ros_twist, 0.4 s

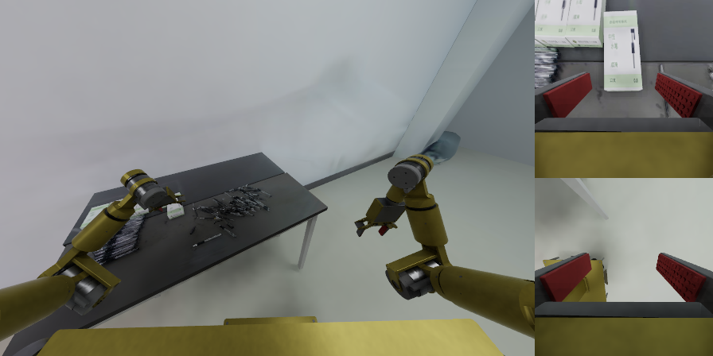R 414 -430 55, 1 -1 -100, 1 -100 1, 83. L 584 484 73, 45 25 -86, 45 -89 -2, 83. Base. Camera 58 -4 637, 80 0 -60, -2 -100 -2

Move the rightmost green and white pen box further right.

right_twist: {linear: {x: 0.000, y: 0.000, z: 0.000}, angular: {x: 0.00, y: 0.00, z: 0.00}}
right_gripper: {position: 0.083}
left_twist: {linear: {x: 0.096, y: 0.049, z: -0.055}, angular: {x: 0.11, y: -0.28, z: 0.09}}
left_gripper: {position: 0.083}
cmd_vel: {linear: {x: 0.000, y: 0.000}, angular: {z: 0.000}}
